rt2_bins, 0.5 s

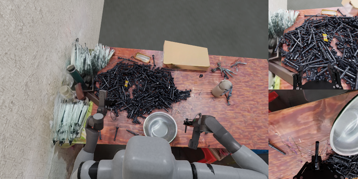R 295 -298 121, 25 11 -96, 24 96 17, 8. L 469 226 128, 80 -15 -58, -16 -99 3, 70. Camera -3 33 1217, 45 2 -89, 2 -100 -1

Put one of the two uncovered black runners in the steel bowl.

0 125 183 131 150 123 159 249 128 128 128 128 128 128 0
